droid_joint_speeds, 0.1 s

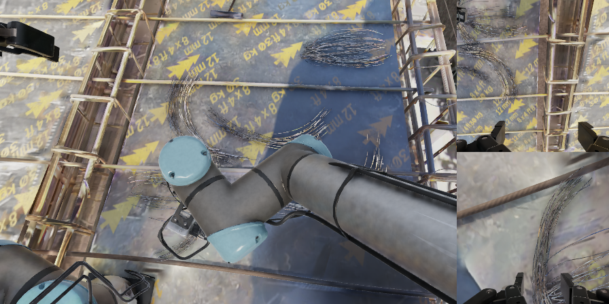R joints 134 -78 123 -135 -90 63, 243 111 51, 0 0 -100, 33 94 0, 48. L joints 72 -127 113 -102 -81 -15, 370 366 423, 46 2 -89, 1 100 3, 87. Camera 79 1 767, 41 10 -91, 13 -99 -6

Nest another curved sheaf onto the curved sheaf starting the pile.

[0.00, 0.02, 0.01, -0.03, 0.00, 0.00, 0.45, 0.00, 0.00, 0.00, 0.00, 0.00, 0.00, 0.00]
